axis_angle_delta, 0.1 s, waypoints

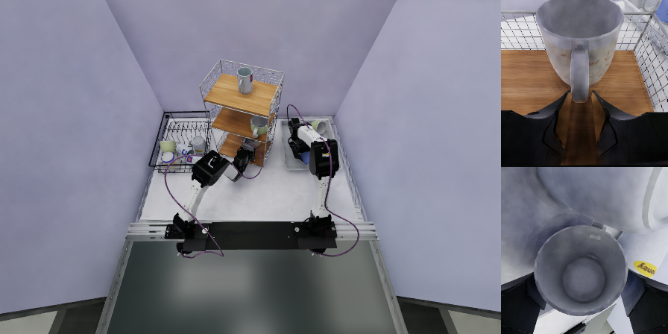R 416 -339 51, 15 -50 -85, 12 -85 52, 85. L 477 -13 43, 93 -36 -12, -36 -93 -1, 26. Camera -181 -1 956, 50 0 -87, -1 -100 -1

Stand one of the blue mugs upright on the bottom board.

right position: 0.1 0.0 -0.1; rotation: -0.49 -0.73 0.49 0.6; gripper: 4.4
left position: -0.2 0.0 0.0; rotation: 0.17 -0.93 -0.32 0.3; gripper: 2.6
